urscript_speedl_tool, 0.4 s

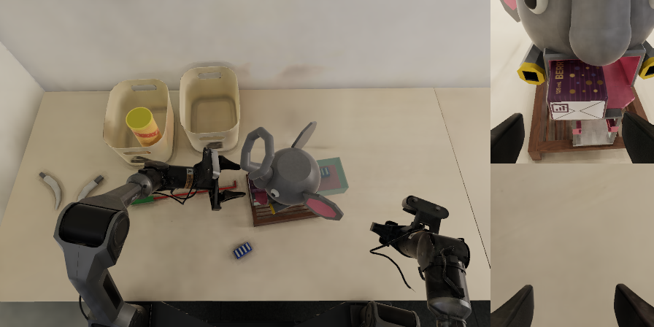R 352 754 156, 14 94 30, 92 0 -40, 57. L -29 791 317, 89 45 13, 13 3 -99, 72. Camera 915, -1 91 42, 100 1 0

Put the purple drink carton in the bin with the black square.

speedl(in_tool([0.000, 0.000, 0.000, 0.00, 0.00, 0.00]), a=5) # right
rq_move(104) # right
speedl(in_tool([0.000, 0.000, 0.000, 0.01, 0.01, -0.01]), a=5) # left
rq_move(63) # left
